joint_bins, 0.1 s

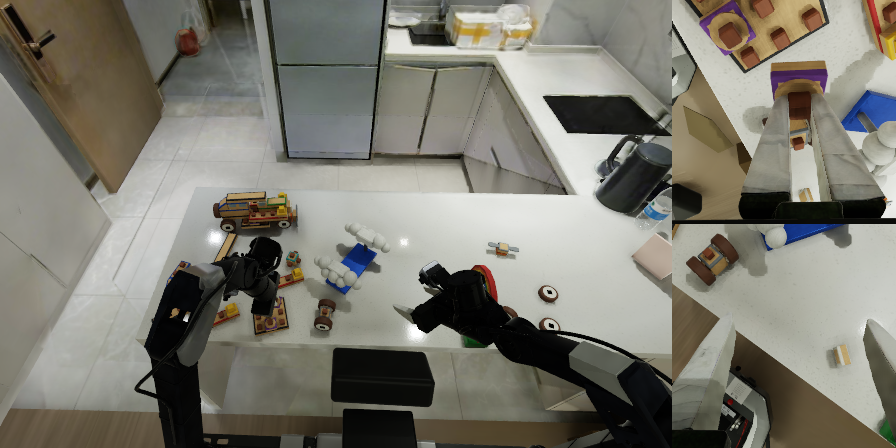R joints 35 88 -49 -1 0 -3, 314 -117 230, 62 45 -64, 59 -81 0, 78. L joints -17 112 -72 31 -1 -100, 354 223 122, 26 -12 -96, 96 -10 27, 12. Camera -76 50 957, 64 2 -77, 4 -100 1

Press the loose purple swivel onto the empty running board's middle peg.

128 128 128 128 128 128 202 138 138 117 137 115 117 0
